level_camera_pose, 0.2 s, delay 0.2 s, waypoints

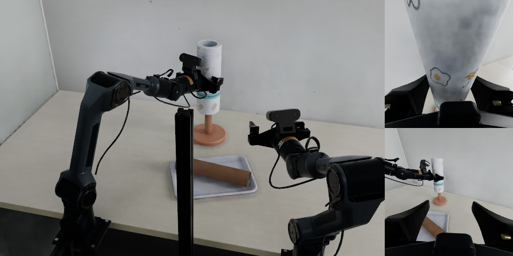R 213 651 1015, -18 10 98, 98 0 18, 99. L 55 668 1336, 58 21 79, 81 0 -59, 81. Camera 906, 0 55 84, 100 0 0
R553663504482510598598500518099 L514667584558521579581500441081

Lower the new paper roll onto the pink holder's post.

L514681584556521580582500442075
